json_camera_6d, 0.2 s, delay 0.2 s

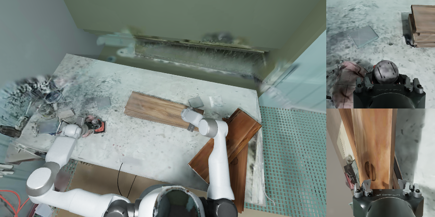R 394 202 1283, 75 53 40, -45 -4 89, 68. L -513 116 1298, 13 -10 99, 97 22 -10, 63. Camera 1355, 1 -47 -88
{"right": {"position": [0.394, 0.202, 1.283], "rotation": [-0.490, 0.846, -0.209, -0.451, -0.041, 0.891], "gripper": 0.068}, "left": {"position": [-0.513, 0.116, 1.298], "rotation": [0.208, -0.970, -0.124, 0.970, 0.221, -0.105], "gripper": 0.063}}

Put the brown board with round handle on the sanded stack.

{"right": {"position": [0.423, 0.224, 1.289], "rotation": [-0.473, 0.854, -0.217, -0.459, -0.029, 0.888], "gripper": 0.064}, "left": {"position": [-0.513, 0.116, 1.298], "rotation": [0.207, -0.970, -0.126, 0.970, 0.220, -0.106], "gripper": 0.022}}
